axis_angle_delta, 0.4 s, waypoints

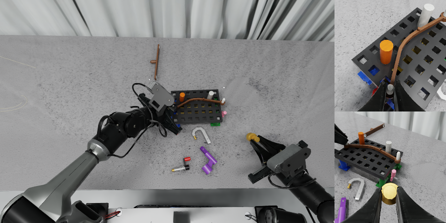R 206 -195 160, 81 46 -38, 52 -85 10, 14. L 334 40 90, 53 -55 -64, -69 -72 5, 8. Camera 61 52 740, 37 0 -93, 2 -100 0

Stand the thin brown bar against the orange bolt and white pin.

right position: 0.0 0.0 0.0; gripper: 0.0
left position: -0.1 -0.6 0.1; rotation: 0.10 -0.21 0.97 10.3; gripper: 0.0
